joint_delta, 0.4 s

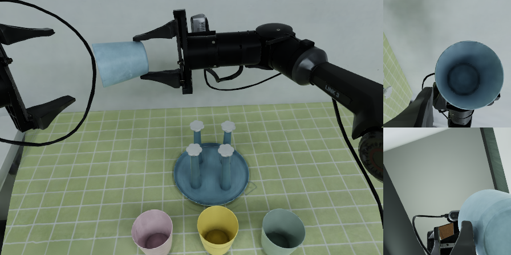R joints 25 132 -121 89 63 12, 440 114 310, 3 100 -7, -31 -5 -95, 58. L joints 24 75 -57 -86 62 -1, 370 242 343, 75 -63 -19, 26 2 97, 100. Camera 10 31 573, 69 1 -72, -2 -100 -4

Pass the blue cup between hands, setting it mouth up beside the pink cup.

R502504492502504506495 L501502497494507505500
